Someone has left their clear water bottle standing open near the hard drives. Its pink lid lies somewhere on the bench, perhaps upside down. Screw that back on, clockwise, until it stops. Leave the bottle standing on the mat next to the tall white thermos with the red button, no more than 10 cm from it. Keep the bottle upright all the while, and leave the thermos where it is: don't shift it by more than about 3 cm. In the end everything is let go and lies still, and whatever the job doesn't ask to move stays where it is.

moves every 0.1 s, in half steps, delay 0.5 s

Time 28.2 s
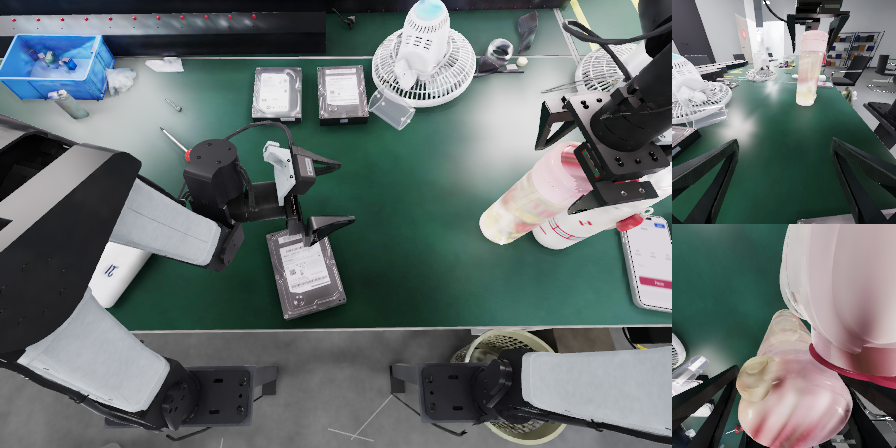C567 R575591308499600501518501402098 L505611313597513520520499402098

R498462498515500496500
R500486500
R500492500
R500492500
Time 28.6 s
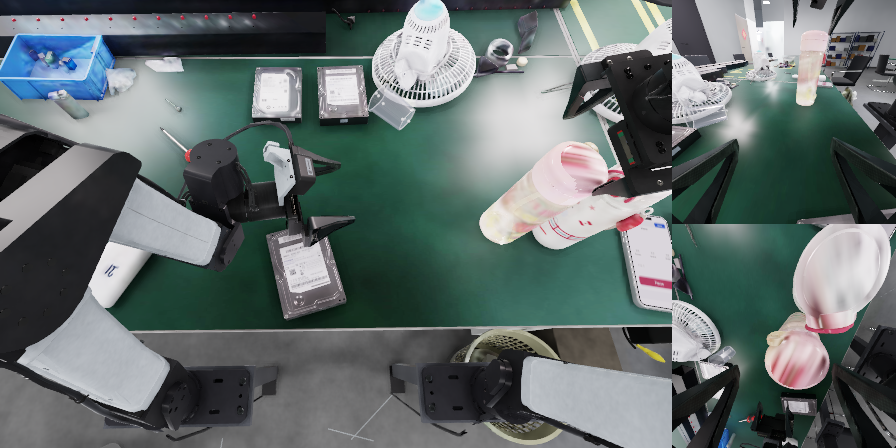C567 R576577309504598521518520404098 L505611313597513520520499402098

R500492500
R500492500
R502492500
R500492500
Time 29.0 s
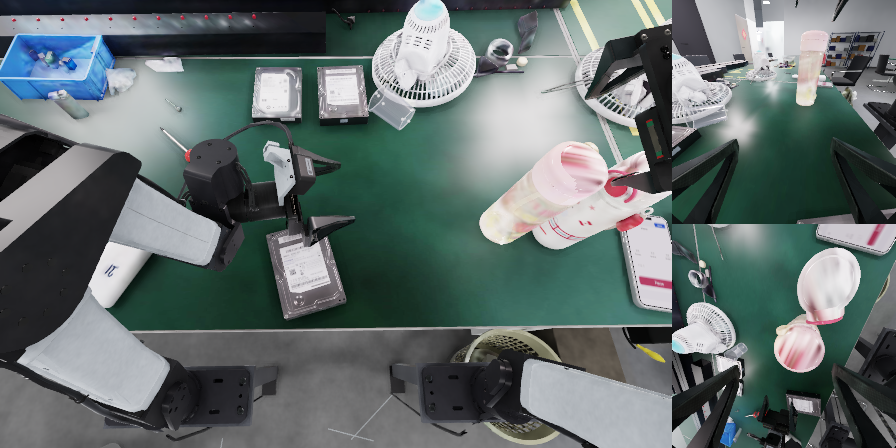C567 R575571308506596529519527406098 L505611313597513520520499402098

R500494500
R500496502
R502496502
R502498502
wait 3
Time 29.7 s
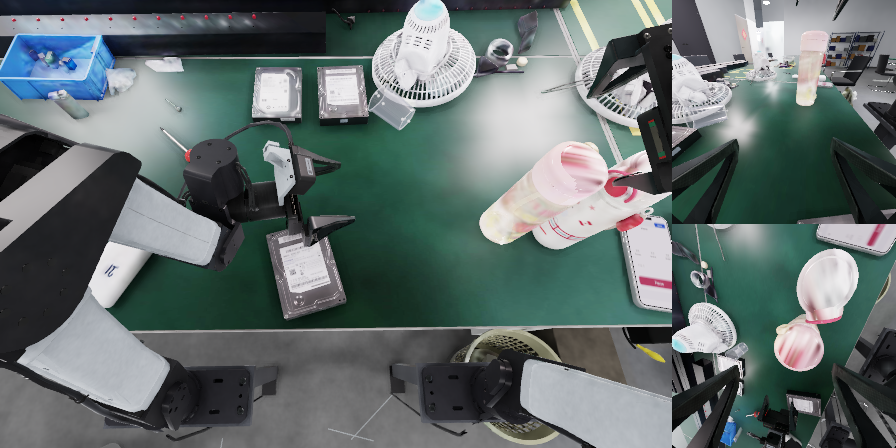C567 R575570308506595529519528406098 L505611313597513520520499402098

hold
hold
hold
hold
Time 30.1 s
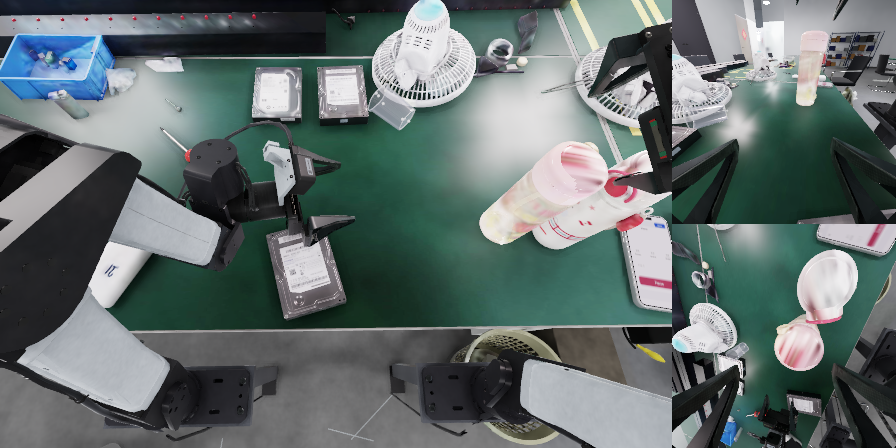C567 R575570308506595530519528406098 L505611313597513520520499402098

hold
hold
hold
hold
